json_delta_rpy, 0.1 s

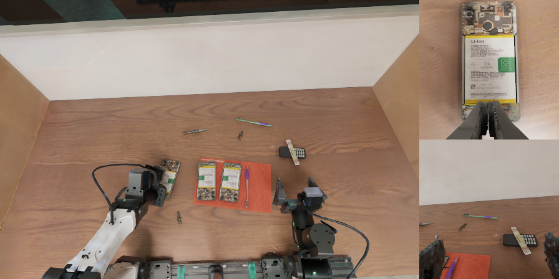R 240 -255 193, 100 -1 -5, -1 -100 -3, 92. L 278 206 51, 48 -13 -87, -27 -96 -1, 0. Camera 35 3 873, 48 0 -88, -3 -100 -2

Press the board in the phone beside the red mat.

{"left": {"position": {"x": -1.4, "y": 0.4, "z": -4.4}, "rotation": {"roll": 0.3, "pitch": 1.0, "yaw": 0.0}}}
